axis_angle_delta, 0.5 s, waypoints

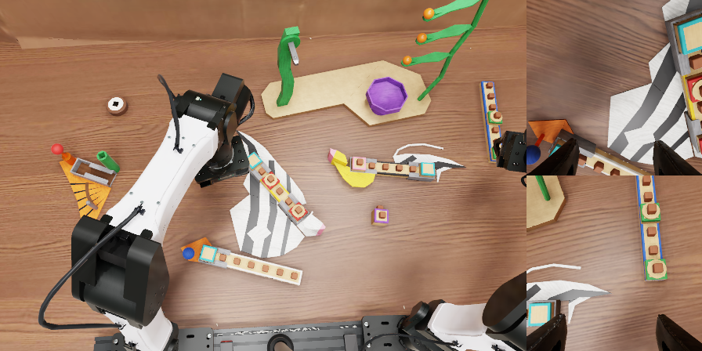R 335 -462 179, 56 -10 -82, -19 -98 -1, 56. L 321 114 145, -1 1 -100, 27 -96 -1, 47. Camera 44 46 888, 34 -2 -94, -6 -100 0

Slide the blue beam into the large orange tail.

right position: 4.5 -5.1 0.0; rotation: -0.17 -0.92 0.35 5.0; gripper: 5.5
left position: 1.7 6.0 -0.6; rotation: 0.00 0.05 -1.00 10.4; gripper: 4.6
